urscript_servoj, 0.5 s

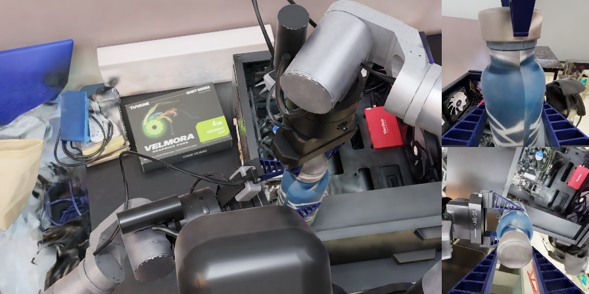R joints 14 -151 -55 -103 -146 88 -61, 279 -164 444, 1 1 -100, 35 -94 0, 51. L joints -31 26 -38 -129 58 37 106, 280 -172 344, 18 -98 -4, -98 -18 0, 71. Camera -70 30 1332, 41 -7 -91, -16 -99 0
servoj([0.2525, -2.6327, -0.9682, -1.7989, -2.5481, 1.5393, -1.0701]) # right
rq_move(129) # right
servoj([-0.5338, 0.4591, -0.6660, -2.2526, 1.0145, 0.6500, 1.8561]) # left
rq_move(79) # left

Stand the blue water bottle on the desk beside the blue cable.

servoj([0.1540, -2.6605, -0.7852, -1.8095, -2.6312, 1.4615, -0.4245]) # right
rq_move(138) # right
rq_move(112) # left
